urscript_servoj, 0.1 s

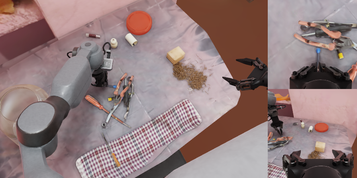R joints 84 -73 -86 116 5 -29 -80, 301 -448 257, 75 33 -56, 40 -92 -1, 89. L joints -7 -91 78 -36 -8 4 60, 537 -38 9, -7 -12 -99, -84 54 0, 10. Camera 124 30 1110, 29 -15 -95, -45 -89 0
servoj([1.4687, -1.2723, -1.4935, 2.0181, 0.0844, -0.5101, -1.3927]) # right
rq_move(0) # right
servoj([-0.1140, -1.5943, 1.3674, -0.6310, -0.1345, 0.0707, 1.0510]) # left
rq_move(227) # left

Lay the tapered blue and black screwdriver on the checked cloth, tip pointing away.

servoj([-0.1140, -1.5949, 1.3674, -0.6317, -0.1343, 0.0724, 1.0511]) # left
rq_move(255) # left
